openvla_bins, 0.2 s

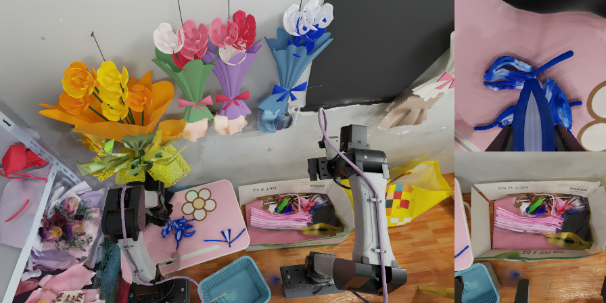R 319 60 781, -1 15 99, 100 -8 2, 90. L -286 307 1079, -5 53 85, 36 -78 51, 26. Camera 1455, -3 -57 -82

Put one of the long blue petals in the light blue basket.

128 128 128 128 128 128 255 133 123 115 126 131 126 0
